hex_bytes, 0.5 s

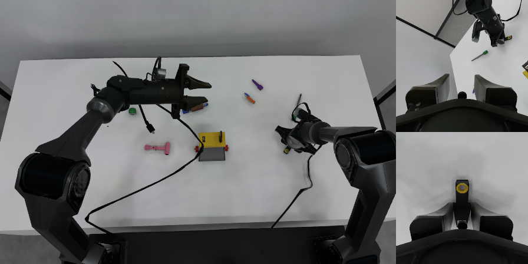R 312 941 341, 15 97 21, -80 -1 60, 25. L 2 656 381, 88 41 22, -21 78 -59, 35. Camera 954, -2 93 38, 100 2 0

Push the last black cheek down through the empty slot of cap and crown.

7C48016FF8178057E7FFF9A1748A397D8994856A79
